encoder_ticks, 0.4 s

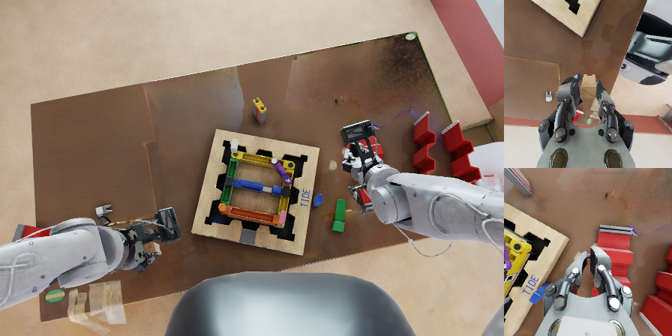R joints 26 -58 -71 -98 39 14 -19, 514 -229 81, 67 24 -71, 34 -94 1, 6. L joints -55 -18 82 -135 23 -6 -38, 242 251 131, 11 -24 -97, -92 -40 0, 25. Camera 190 16 1005, 28 1 -96, 4 -100 0
2342,1393,1235,930,2492,2211,1829,6,1427,1845,2976,511,2313,1974,1618,25

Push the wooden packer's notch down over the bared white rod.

2380,1430,1190,848,2385,2192,1812,0,1576,1670,2790,559,2214,2005,1657,0
